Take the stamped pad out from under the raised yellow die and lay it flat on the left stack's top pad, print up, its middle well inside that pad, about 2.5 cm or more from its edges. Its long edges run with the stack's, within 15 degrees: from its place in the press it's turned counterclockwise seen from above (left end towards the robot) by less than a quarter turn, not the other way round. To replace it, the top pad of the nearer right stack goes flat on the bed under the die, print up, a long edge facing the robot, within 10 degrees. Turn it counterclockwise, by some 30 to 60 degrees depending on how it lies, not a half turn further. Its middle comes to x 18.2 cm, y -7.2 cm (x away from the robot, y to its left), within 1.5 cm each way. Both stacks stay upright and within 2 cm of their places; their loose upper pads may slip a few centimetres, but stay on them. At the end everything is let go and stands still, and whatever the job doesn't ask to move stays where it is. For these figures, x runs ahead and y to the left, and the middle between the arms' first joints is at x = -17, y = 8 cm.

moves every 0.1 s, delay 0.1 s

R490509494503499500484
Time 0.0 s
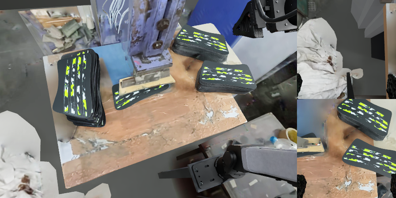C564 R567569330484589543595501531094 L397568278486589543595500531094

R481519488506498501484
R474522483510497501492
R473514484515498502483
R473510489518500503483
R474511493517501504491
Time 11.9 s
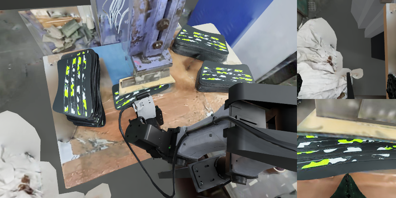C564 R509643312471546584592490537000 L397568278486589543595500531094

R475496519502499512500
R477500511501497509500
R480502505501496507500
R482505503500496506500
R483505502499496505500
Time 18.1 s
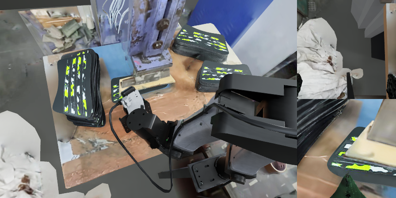C564 R495641310447547571578495562000 L397568278486589543595500531094

R500495502
R501496502
R501497502
R501498501
hold
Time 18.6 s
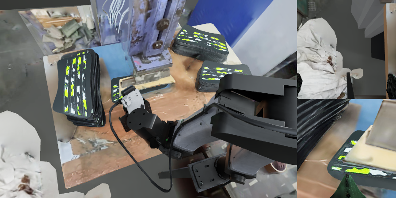C564 R495641311447546572579495561000 L397568278486589543595500531094

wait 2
R495500504
R491501509
R490503510
R493508507
R494507504
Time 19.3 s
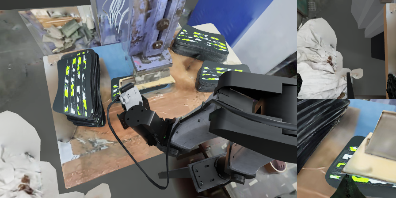C564 R494641314448545573579494560000 L397568278486589543595500531094

R494504502
R495506501
R495509501
R495513500
R496514498
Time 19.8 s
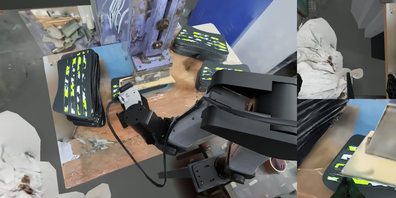C564 R494642314449545573580494560000 L397568278486589543595500531094

R497514496
R499515495
R499515495
R500515495497498499500
R501515492497498498500
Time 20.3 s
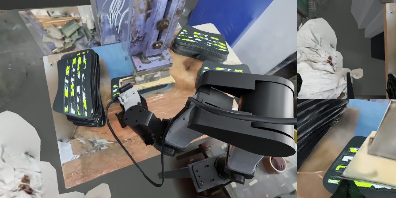C564 R493642315448542574580495559000 L397568278486589543595500531094

R503515489496498498500
R503515489496498497500
R506515488496498497500
R507515485496498497500
R508515483496498497500
R510516481496498497500
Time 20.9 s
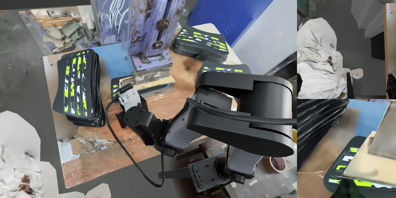C564 R493642314448541574580495559000 L397568278486589543595500531094

R509515484496498497500
R509515487496499496500
R508515489496499496500
R508515489496499496500
R509515490496499496500
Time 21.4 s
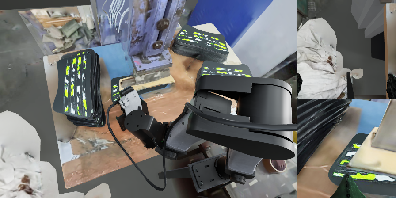C564 R493642312447541574580496560000 L397568278486589543595500531094

R509516490496499495500
R508515491497498495500
R507515493497498495500
R506514495497498495500
R504512497497499495500
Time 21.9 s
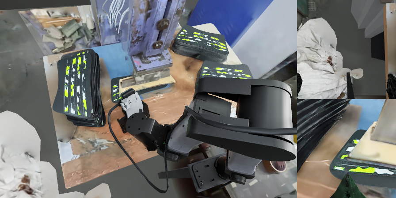C564 R494643311447541574580497560000 L397568278486589543595500531094

R504512497498499495500
R504511498498499495500
R504510498498499496500
R504510498498499496500
R504510498498499496500
R504509498498499496500
R504509498498499496500
R504509498498499496500
R504509498498499496500
R504509498498499496500
R504509498498499496500
R504509498498499496500
R504503498498499496500
R504497498498499496500
R504491498498499496500
R504486498499499496500
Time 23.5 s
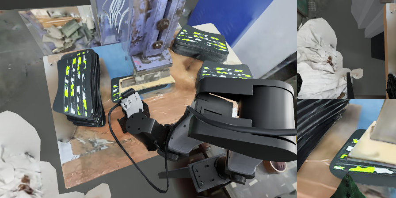C564 R495643310447543573580496560000 L397568278486589543595500531094

R502486499
R499486501
R491485501497499501500
R485483501494499500500
R479481501490498499500
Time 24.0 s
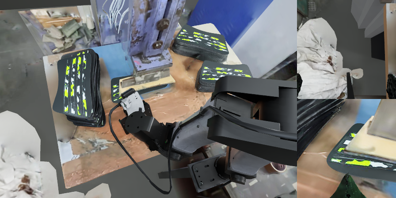C564 R496643309451550571579492560000 L397568278486589543595500531094

R474481501488497500500
R473482506490497502500
R475483511494498505500
R477483514498499506500
R479484515500500507500
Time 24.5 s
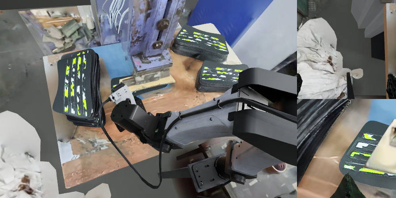C564 R491643310453562563577494563000 L397568278486589543595500531094

R479484516501500507500
R482484514502500507500
R483485514503500507500
R483486515503500507500
R482486517503500507500
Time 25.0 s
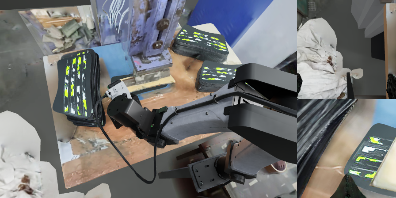C564 R488643312452563562577496563000 L397568278486589543595500531094

R483486517503500506500
R485486515503500506500
R488487512503500505500
R489487511503500505500
R490487510504500505500
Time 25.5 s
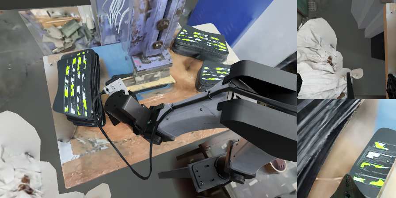C564 R486643313452562562578497563000 L397568278486589543595500531094

R490487510504500505500
R490487510504500505500
R490487510504500505500
R490487510503500505500
R492487508503500504500
R493488506503500504500
R493488504502500504500
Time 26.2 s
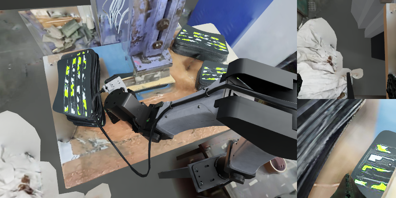C564 R485643315451562562577497564000 L397568278486589543595500531094

R493488503502500504500
R493488503502500504500
R494489502502501504500
R495490502502501504500
R496491502502501504500
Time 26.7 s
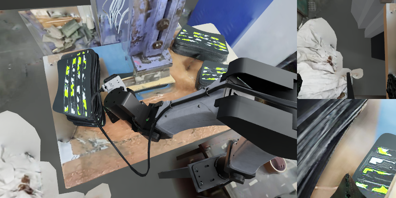C564 R485643315451561562577497564000 L397568278486589543595500531094

R496492502501501503500
R497493501
R498494501
R500496500
R500497500
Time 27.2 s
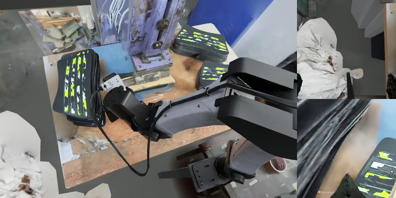C564 R484641316450560562577498564000 L397568278486589543595500531094

R500497500
R501497501
R501497501
R501497501
R500498500
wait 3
R499501504
R497502507500502500500
R495503510
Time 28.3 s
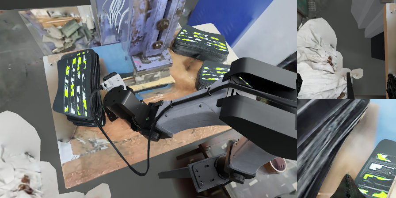C564 R483640316449559563578499563000 L397568278486589543595500531094

R496506511
R501515509
R503522504499500496500
R503525501499499496500
R502524500499499496500
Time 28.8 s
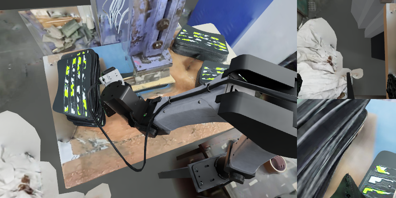C564 R481639319449557565579500562000 L397568278486589543595500531094

R502520500499499497500
R503519500499499496500
R505517498499500496500
R508518497499500496500
R510518495499501496500
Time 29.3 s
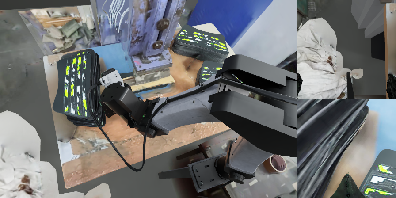C564 R481640319449556565579501561000 L397568278486589543595500531094

R512518493498502496500
R515519491498503496500
R517519489498503495500
R518517487499503495500
R517514487499503496500
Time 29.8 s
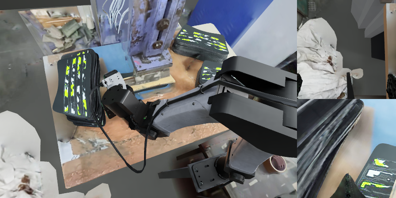C564 R484641318452557566581500559000 L397568278486589543595500531094

R517511486499503497500
R516508487499502498500
R517507487
R517507487
R520509487499498497500
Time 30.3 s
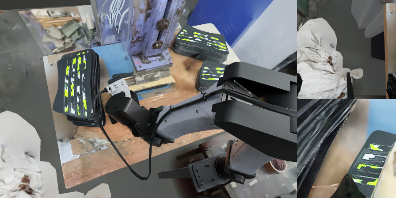C564 R487642314453557567582501557000 L397568278486589543595500531094

R521511487499496496500
R521510489499494496500
R519510490499493496500
R514509491499492497500
R510506492500491498500
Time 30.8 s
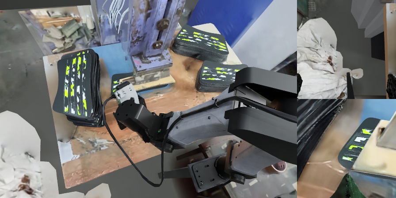C564 R494643311451558565580499560000 L397568278486589543595500531094

R508506491500491498500
R509506491499490498500
R507505492499491498500
R505505493499493499500
R503505494499494499500
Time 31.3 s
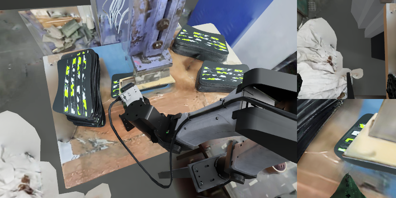C564 R496643310448558563577499564000 L397568278486589543595500531094

R503507494499495498500
R503507494499495498500
R504507495499496498500
R503507496499497498500
R502504497
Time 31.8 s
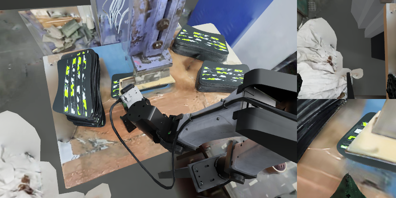C564 R496643309446558561575499567000 L397568278486589543595500531094

R501504498
R502504499
R502504499
R502503499
R502503499
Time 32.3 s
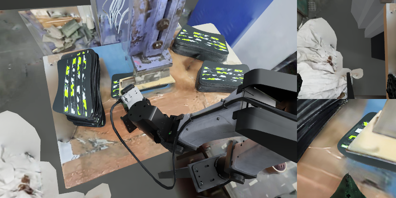C564 R496643309445558561574499567000 L397568278486589543595500531094

R502503499
R502503499
R502503499
R502503499
R502503499
R504498496 L512504508500500498488
R507492493 L524508516500500497488
R510487490 L534512523500500496494
R508487492 L524511518500498496500
R507484493500500499514 L521511519501496496488
R510484493500501498506 L522512522501495496488
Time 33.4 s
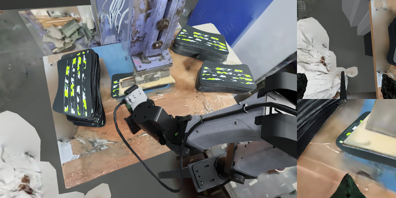C564 R499640307446559560573498568003 L408571283492590543596495527077

R513481492 L530515527501497496494
R510485494500502498500 L522512523501497497500
R517487498501503493506 L521512523501495497488
R525487500502505488507 L523512524501495496488
R530481503503505485505 L531515527501496496494
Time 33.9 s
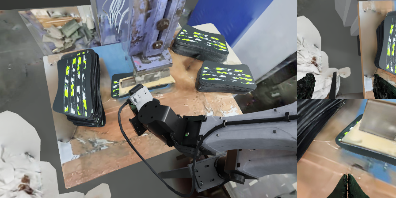C564 R505635304449562559573496568007 L420575291497590544596490526060

R524482504504505488500 L523513522500496497500
R524482506504505486507 L522513523501496497488
R527480507505505484507 L524512525501496496488
R530474508506505483500 L531514528501497496494
R523475508506504487500 L524512523501497497500
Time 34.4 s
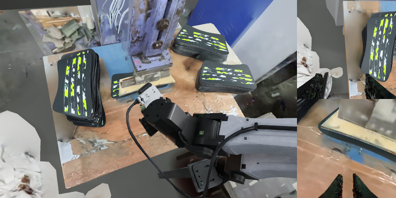C564 R514630304460568562574483566014 L433580299502590543596485526048

R526477508505505486508 L524510523502496497488
R531478509505505484508 L525509525503496496488
R534473509506506483500 L532511529502497496494
R527474509506505487500 L525510525502497497500
R528475508506505486508 L526507526503497497488
